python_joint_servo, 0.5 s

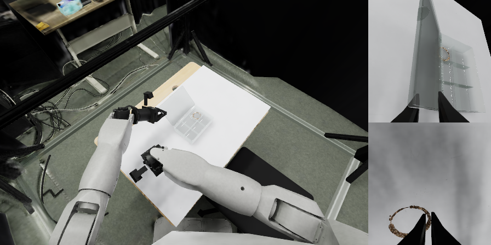R joints -23 -10 70 90 64 -26 74, 377 192 98, 18 19 -97, 72 64 26, 6. L joints 9 17 -7 -71 16 37 47, 625 176 104, 44 -73 -53, -51 -69 52, 21. Torso joints -170. Base. Camera 154 60 865, 48 1 -87, 3 -100 0
right.servo_j([-0.403, -0.176, 1.227, 1.577, 1.118, -0.462, 1.284])
right.gripper.move(0.006)
left.servo_j([0.164, 0.303, -0.129, -1.246, 0.275, 0.647, 0.828])
left.gripper.move(0.021)
torso.move(-0.170)
base.move(0.000, 0.000, 0.000)

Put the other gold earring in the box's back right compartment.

right.servo_j([-0.448, -0.233, 1.158, 1.532, 1.044, -0.319, 1.204])
right.gripper.move(0.000)
